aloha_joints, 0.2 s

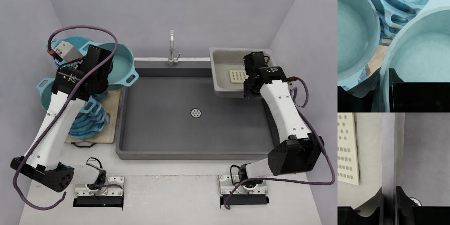R joints 5 82 81 -66 28 100, 330 -319 242, 38 -44 -82, -91 0 -42, 13. L joints -24 75 99 -75 -48 -60, 292 293 374, 68 53 -52, 71 -64 28, 10. Camera -190 30 975, 50 -2 -87, -1 -100 2
[-0.420, 1.309, 1.722, -1.303, -0.844, -1.049, 0.11, 0.085, 1.424, 1.411, -1.159, 0.496, 1.740, 0.14]

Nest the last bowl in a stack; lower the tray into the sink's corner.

[-0.324, 1.257, 1.812, -1.314, -0.875, -0.969, 0.00, 0.085, 1.424, 1.411, -1.159, 0.496, 1.740, 0.00]
